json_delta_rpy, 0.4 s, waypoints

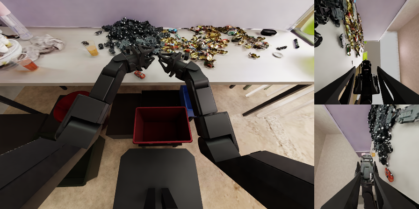R 655 0 109, 64 77 -1, -2 0 -100, 29. L 684 42 110, 52 -85 0, 1 0 100, 51. Base. Camera 217 27 424, 49 -2 -87, 0 -100 2

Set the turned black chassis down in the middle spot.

{"right": {"rotation": {"roll": 0.0, "pitch": 0.0, "yaw": -0.1}, "grip": 0.26}, "left": {"position": {"x": 4.6, "y": -15.6, "z": -2.2}, "rotation": {"roll": -0.3, "pitch": 1.1, "yaw": 0.1}, "grip": 0.52}}
